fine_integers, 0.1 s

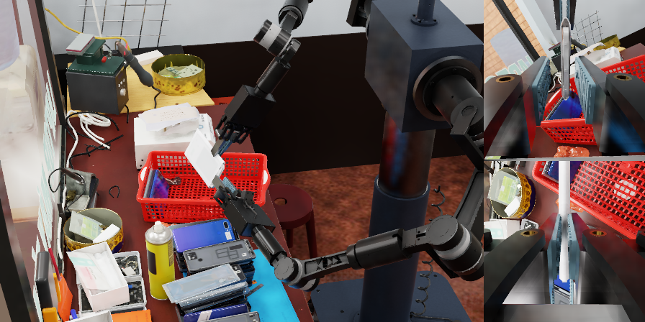R 525 -14 265, 52 -11 -85, -83 -28 -48, 5. L 528 68 218, 28 -96 7, -83 -28 -48, 21. Camera 760 1720 1394, -14 -82 -55, -99 17 0
52524,-1444,26497,-22215,17160,-7239,508,52828,6840,21804,11517,-14232,18139,2145

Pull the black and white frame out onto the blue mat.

52512,-1439,26491,-22224,17155,-7236,0,52940,5264,21652,11523,-14201,18145,2250
